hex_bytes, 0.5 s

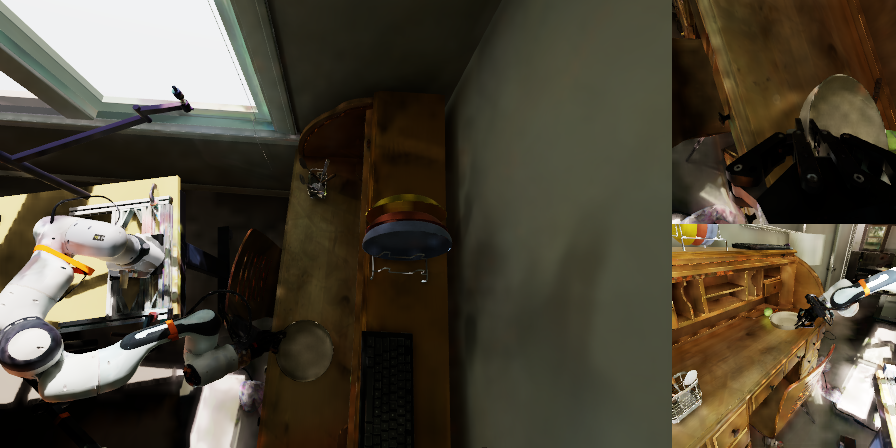R -207 1205 -79, 60 74 29, 78 -48 -39, 9. Camera 1270, 0 96 28, 100 0 0

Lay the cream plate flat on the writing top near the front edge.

7A07A1899806800808FFF
